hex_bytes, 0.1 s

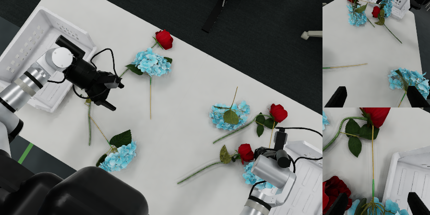R 429 1139 41, 33 90 29, 93 -25 -27, 91. L -168 1037 250, 70 60 -38, -23 -31 -92, 91. Camera 1244, 0 98 20, 100 0 0

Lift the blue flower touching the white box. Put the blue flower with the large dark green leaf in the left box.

80080080080080080000072E7D286888270E891000
